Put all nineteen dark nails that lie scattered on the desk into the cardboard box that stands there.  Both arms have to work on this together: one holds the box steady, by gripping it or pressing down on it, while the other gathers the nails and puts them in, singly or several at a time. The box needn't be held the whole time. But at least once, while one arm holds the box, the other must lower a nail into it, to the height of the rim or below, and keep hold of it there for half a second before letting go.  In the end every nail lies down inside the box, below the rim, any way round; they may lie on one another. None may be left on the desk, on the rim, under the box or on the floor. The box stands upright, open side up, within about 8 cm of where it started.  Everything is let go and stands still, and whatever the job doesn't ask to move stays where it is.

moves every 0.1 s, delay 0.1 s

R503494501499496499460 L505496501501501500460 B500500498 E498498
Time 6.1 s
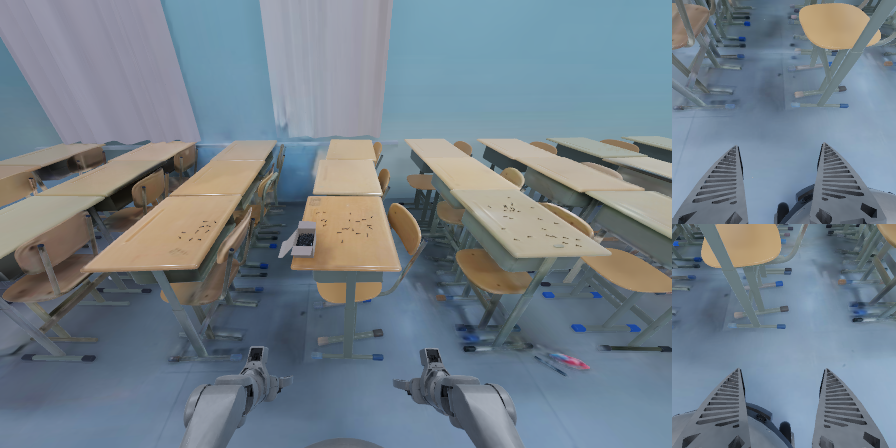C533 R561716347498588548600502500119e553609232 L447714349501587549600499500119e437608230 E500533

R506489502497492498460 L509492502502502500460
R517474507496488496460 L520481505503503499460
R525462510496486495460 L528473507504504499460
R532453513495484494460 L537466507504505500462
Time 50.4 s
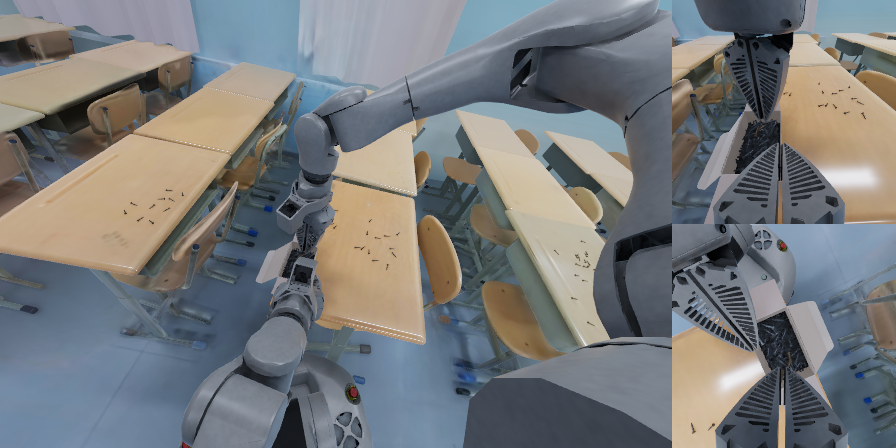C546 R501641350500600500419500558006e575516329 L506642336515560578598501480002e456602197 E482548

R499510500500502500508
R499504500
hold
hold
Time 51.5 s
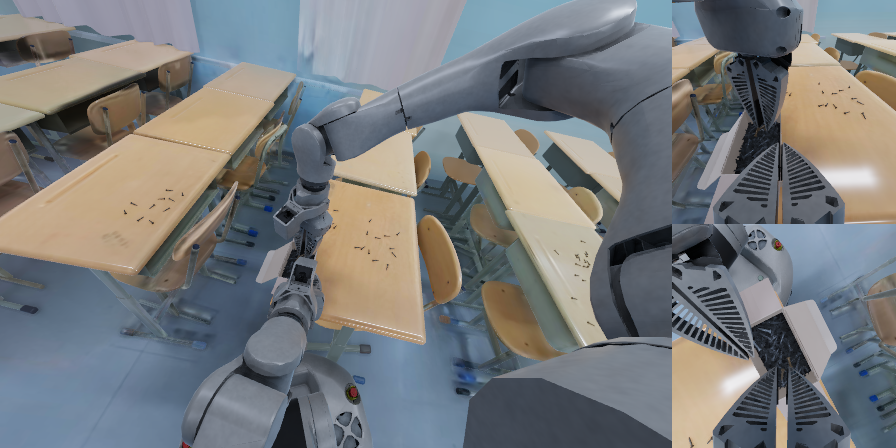C546 R501641349500600500424500565013e575518329 L506642336515560578598501480002e456602197 E482548

R513475508501516500500
R524480515501519500508
R532487520501521500508
R543496525500523500506
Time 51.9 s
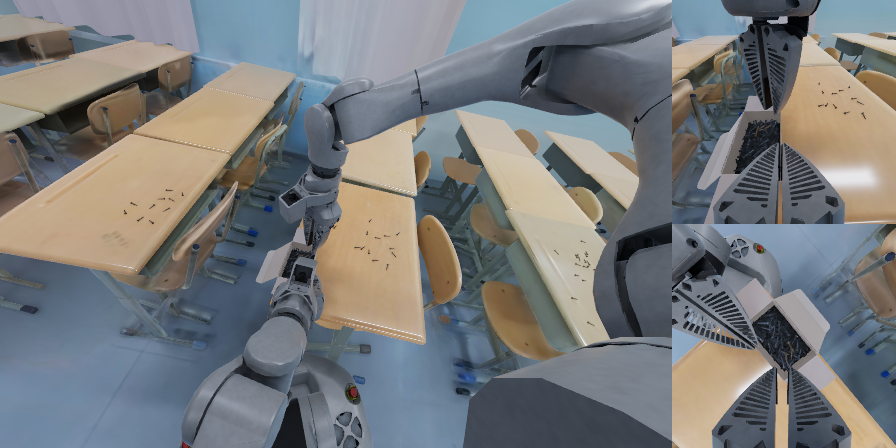C546 R509634354500600500443500582019e580516327 L506642336515560578598501480002e456602197 E482548

R550501527500523500500
R554511529500523500500
R554518529500523500500e529523487
R547522523500521500500e522526489
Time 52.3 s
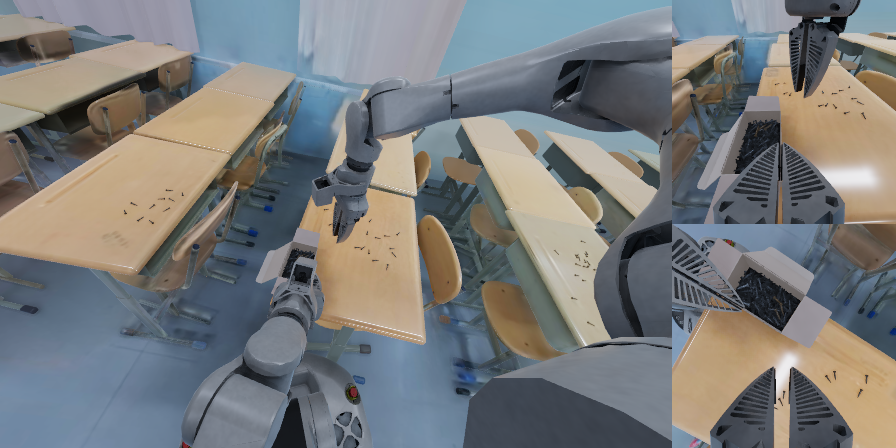C546 R528637365499600501471499596021e590520323 L506642336515560578598501480002e456602197 E482548

R541524516499519499500
R527517510499516500500
R517511507500513500500
R509511503500507500500
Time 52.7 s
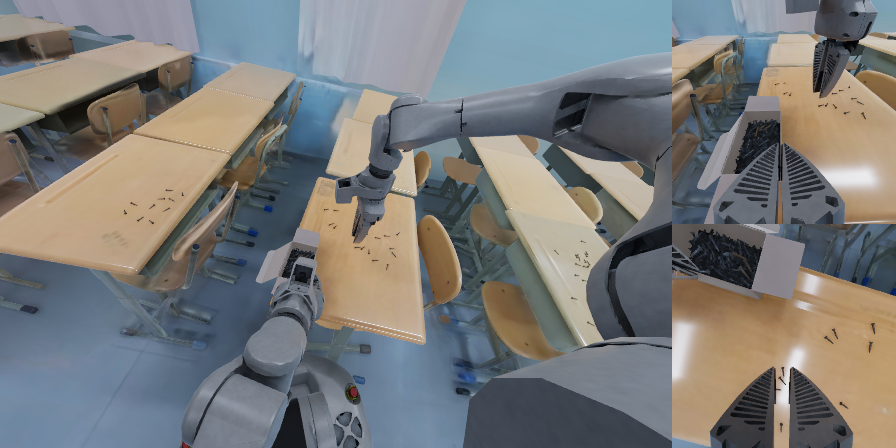C546 R540644370500600500494500600021e595527320 L506642336515560578598501480002e456602197 E482548

R504513500
R501508499
R499503499
hold
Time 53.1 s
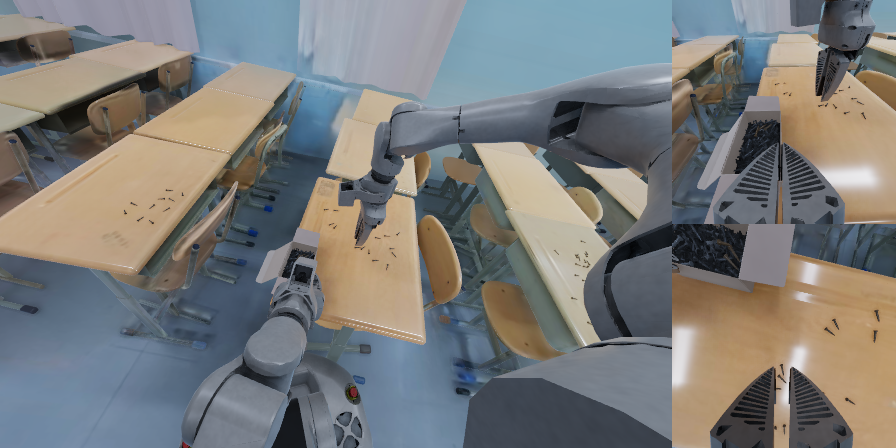C546 R541647370500600500496500600021e595528320 L506642336515560578598501480002e456602197 E482548

hold
hold
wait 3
R500506500
R500511499
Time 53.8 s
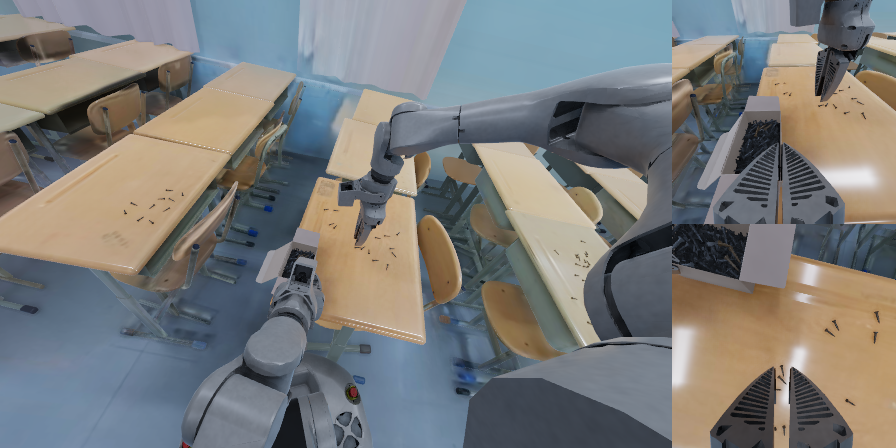C546 R541648371500600500496500600021e595529320 L506642336515560578598501480002e456602197 E482548

R501510499
R500508499
R500509500
R500507499
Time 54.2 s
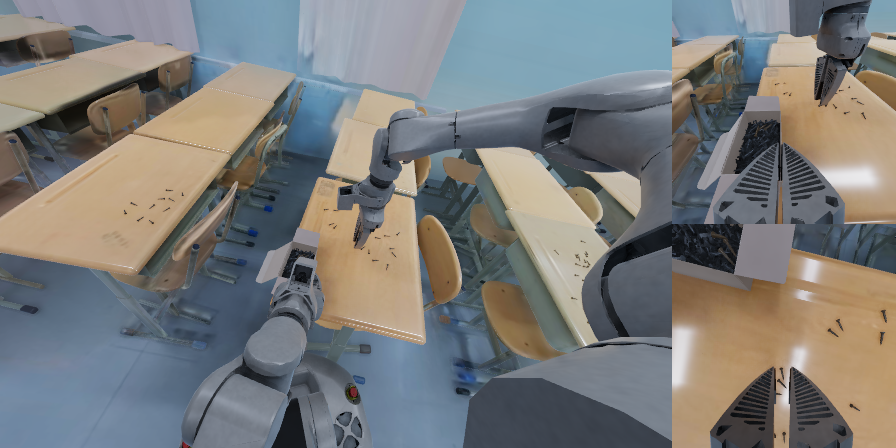C546 R541651370500600500496500600021e595531320 L506642336515560578598501480002e456602197 E482548

R500505499
R500505500
R500505500
R500504499
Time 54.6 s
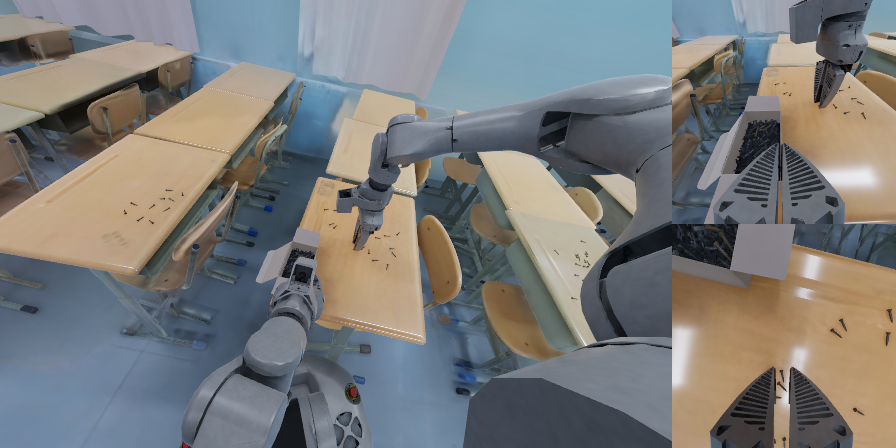C546 R541653370500600500496500600021e595532320 L506642336515560578598501480002e456602197 E482548

hold
hold
R500500500500500500496
hold
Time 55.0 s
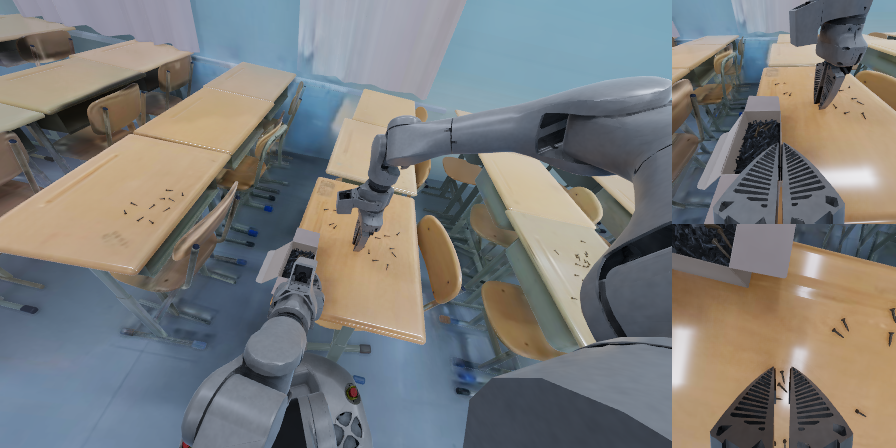C546 R541654370500600500496500600020e594532320 L506642336515560578598501480002e456602197 E482548

hold
hold
hold
hold
R500500500500500500483
